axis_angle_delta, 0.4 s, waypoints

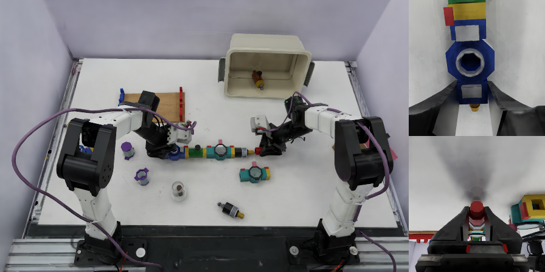R 328 -159 30, -2 71 -71, -100 -2 0, 25. L 323 170 26, 0 -49 -87, -100 -2 1, 30. Camera -184 49 954, 52 -1 -85, -1 -100 1

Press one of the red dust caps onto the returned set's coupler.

right position: -0.1 0.2 -0.8; rotation: -0.46 0.02 -0.89 1.1; gripper: 0.0
left position: 0.0 0.0 0.0; gripper: 0.0
